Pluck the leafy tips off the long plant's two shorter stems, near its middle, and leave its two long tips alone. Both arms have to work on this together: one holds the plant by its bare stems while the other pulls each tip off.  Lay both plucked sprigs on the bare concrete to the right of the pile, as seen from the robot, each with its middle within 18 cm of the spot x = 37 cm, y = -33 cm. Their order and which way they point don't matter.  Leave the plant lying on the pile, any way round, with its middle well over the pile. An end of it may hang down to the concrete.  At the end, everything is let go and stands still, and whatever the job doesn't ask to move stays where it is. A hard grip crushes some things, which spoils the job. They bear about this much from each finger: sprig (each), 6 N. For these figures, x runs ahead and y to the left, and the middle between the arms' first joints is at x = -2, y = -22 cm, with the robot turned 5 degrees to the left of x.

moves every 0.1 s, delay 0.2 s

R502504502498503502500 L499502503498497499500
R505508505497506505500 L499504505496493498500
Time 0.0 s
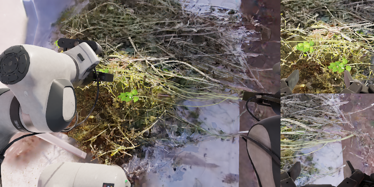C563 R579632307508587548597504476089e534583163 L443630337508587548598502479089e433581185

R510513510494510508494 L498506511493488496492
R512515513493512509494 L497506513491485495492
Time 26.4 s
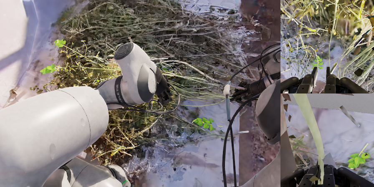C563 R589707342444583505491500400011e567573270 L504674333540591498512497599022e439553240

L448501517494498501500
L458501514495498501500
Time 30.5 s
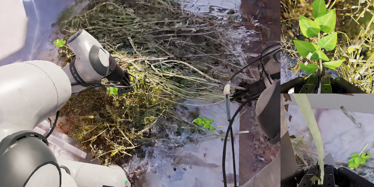C563 R589707342444583505491500400011e567573270 L467675343539592490508508599005e437553247

hold
hold
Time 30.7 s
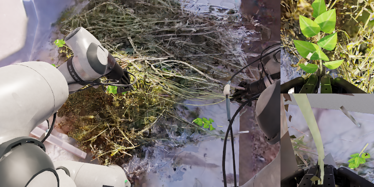C563 R589707342444583505491500400011e567573270 L467674343539592490508508599005e437553246

hold
hold
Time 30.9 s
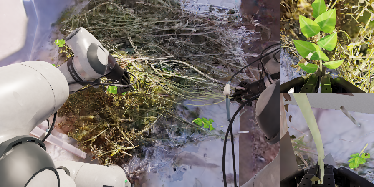C563 R589707342444583505491500400011e567574270 L467674343539592489508508599005e437553246

R500500500500500500526 L505500497
R500500500500500500526 L511500493
R500500500500500500525 L523501486
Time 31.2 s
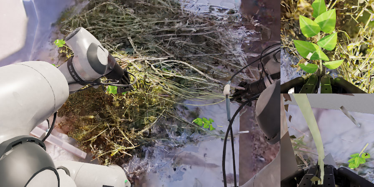C563 R589707342444583505491500400011e567574270 L467674343539592489508508599005e437553246

R500500499500500500515 L529502484
R503496499500500500505 L537503479
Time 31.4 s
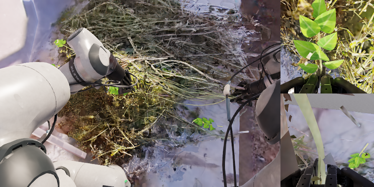C563 R589707342444583505491500400031e567574270 L471674341539592489508508599005e437553244

R506491499 L542503477
R510484499 L550503472
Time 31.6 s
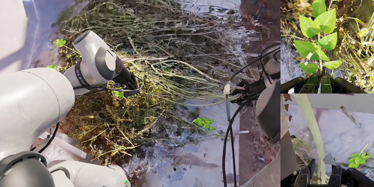C563 R589707342444583505491500400037e567573270 L478675337539592489509508599005e437553241

R512480498 L553504470
R516476497 L554504469
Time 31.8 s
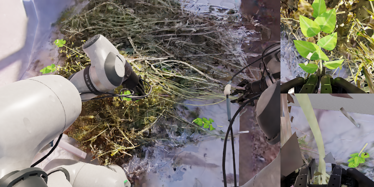C563 R591704342444583505491500400037e567573269 L488675331538592489509508599005e438553238

R518473497 L553504470
R517468497500500500508 L553504470
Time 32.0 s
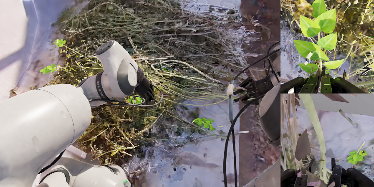C563 R594700342444583505491500400037e568572267 L499676324538592489509508599005e438554236

R515467497500500500508 L553504470
R513466498500500500518 L554505470
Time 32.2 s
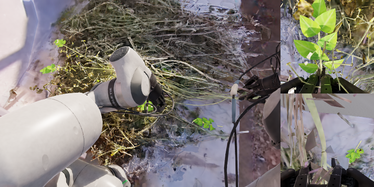C563 R598693341444583506490500400038e568570265 L510677318538592489509508599005e439554235

R512465498500500500511 L554505471
R508465498500500500520 L554507471
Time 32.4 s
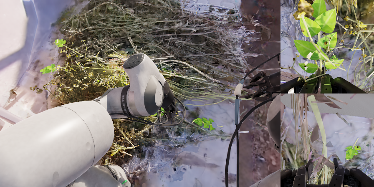C563 R600686341444583506490500400048e568569263 L521677312538592489509508599005e440554235

R505466498500500500511 L554509471
R503472499500499500521 L552518473
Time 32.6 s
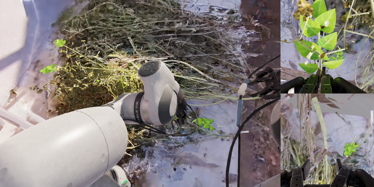C563 R603679341444583506490500400058e568568260 L532679305538592489509508599005e443554238

R504476499500499500511 L550526475
R503483499499500500521 L543538479
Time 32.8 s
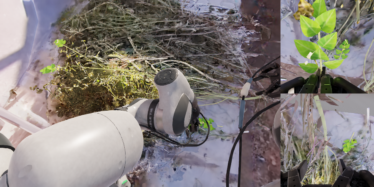C563 R603673341444583506491501400068e567566258 L543681299538592489509508599005e447554243

R502485498500500500512 L539544482
R501493499500500500511 L530551487
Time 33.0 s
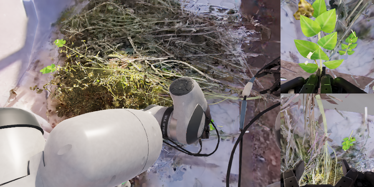C563 R604669341444583505491500400079e567566257 L552689294538592489509508599005e454555251

R501498499 L525554490
L516551495
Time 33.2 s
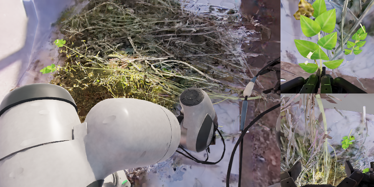C563 R604667341444583505491500400090e567566257 L559699291538592489508508599005e463559262

L512545497
L508533499
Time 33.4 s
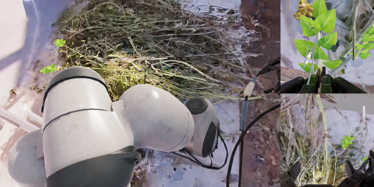C563 R604667341444583505491500400090e567566257 L562711290538592489508508599005e471564271

L507527499
L505518500
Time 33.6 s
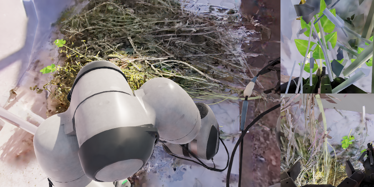C563 R604667341444583505491500400090e567566257 L563718289538592489508508599005e476570278

L503513499
L501504499
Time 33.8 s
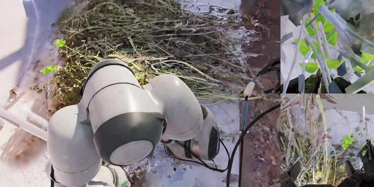C563 R604667341444583505491500400090e567566257 L564723289538592489508508599005e479574283

hold
hold
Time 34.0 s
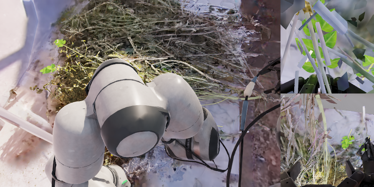C563 R604667341444583505491500400090e567566257 L565724289538592489508508599005e480575284

hold
hold
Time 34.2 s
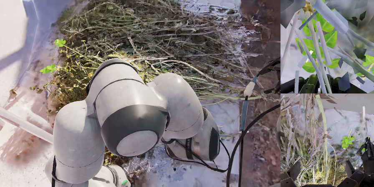C563 R604667341444583505491500400090e567566257 L565724289539592489508508599005e480575284

L500500500500500500516
L500499500500500500516
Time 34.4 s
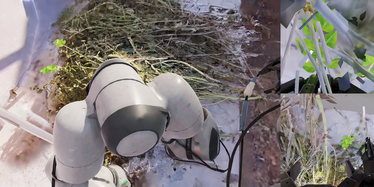C563 R604667341444583505491500400090e567566257 L565724289539592489508508599005e480575284

L500493500500500500514
L500488500
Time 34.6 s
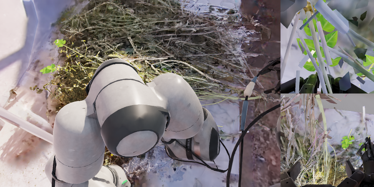C563 R604667341444583505491500400090e567566257 L565724289539592489508508599017e479575284

L499477499
L499471499
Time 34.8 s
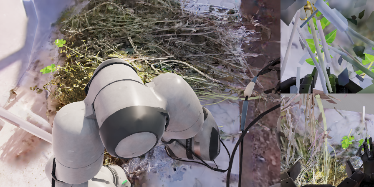C563 R604667341444583505491500400090e567566257 L565721289539591489508508599021e478573282

L499459499
L498454499
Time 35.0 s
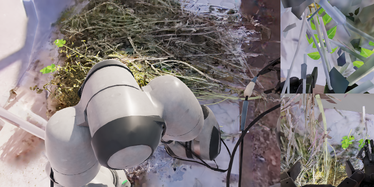C563 R604667341444583505491500400090e567566257 L565715289539591490508508599021e476568276

L498449500500500501523
L497449500500500501523
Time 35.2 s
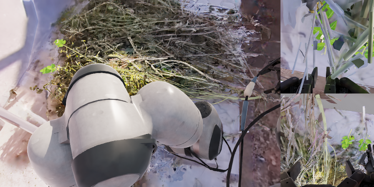C563 R604667341444583505491500400090e567566257 L565705289539591490508508599021e470563268

L498456500500500501540
L498463499500500501533
